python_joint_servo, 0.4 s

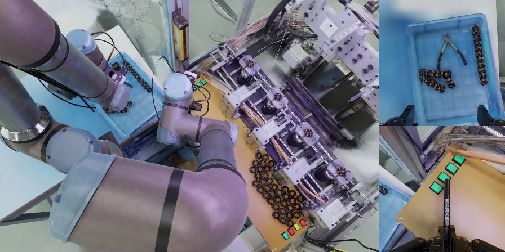R joints 134 -51 108 -160 -92 189, 363 283 265, 16 12 -98, 58 -81 -1, 10. L joints 123 -74 155 -173 -87 -234, 159 531 265, -1 5 -100, 100 -3 -1, 88. Camera 175 -14 1178, 16 23 -96, 83 -56 0
right.servo_j([2.344, -0.882, 1.885, -2.784, -1.602, 3.304])
right.gripper.move(0.010)
left.servo_j([2.152, -1.289, 2.701, -3.016, -1.521, -4.085])
left.gripper.move(0.088)

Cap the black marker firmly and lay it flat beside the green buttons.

right.servo_j([2.373, -0.816, 1.774, -2.708, -1.693, 3.737])
right.gripper.move(0.000)
left.gripper.move(0.087)
